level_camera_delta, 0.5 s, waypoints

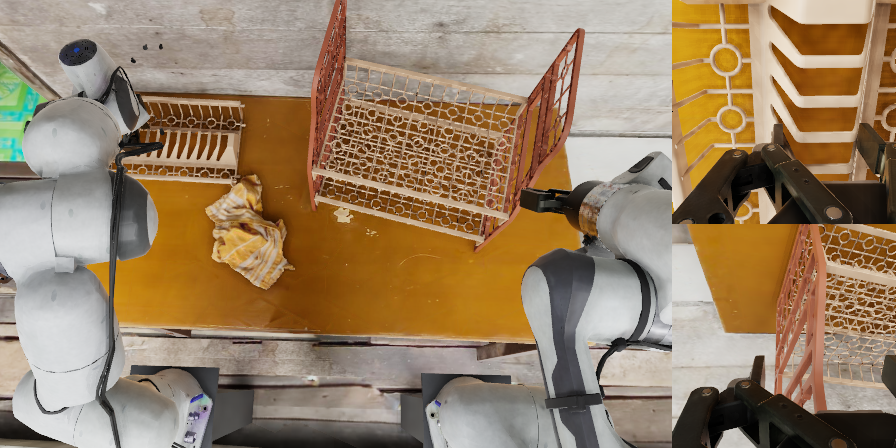R 355 732 289, 2 87 50, -100 0 4, 88. L -488 1069 575, -5 100 1, 4 -1 100, 59. Camera 1131, -1 95 31, 100 1 0

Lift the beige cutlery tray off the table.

L500421501499500500460
